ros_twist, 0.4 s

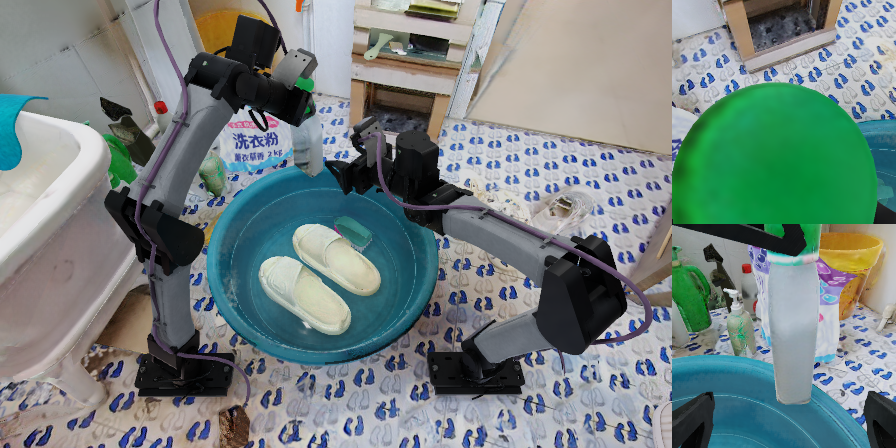R 362 -26 313, 68 71 -20, 72 -69 -1, 78. L 442 61 373, 58 -47 -67, -62 -78 1, 43. Camera -193 2 855, 57 -2 -82, -1 -100 1

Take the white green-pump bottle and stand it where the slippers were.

right_twist: {linear: {x: 0.000, y: 0.000, z: -0.001}, angular: {x: 0.00, y: 0.00, z: 0.00}}
right_gripper: {position: 0.078}
left_twist: {linear: {x: -0.001, y: 0.000, z: 0.004}, angular: {x: -0.02, y: -0.01, z: 0.00}}
left_gripper: {position: 0.000}
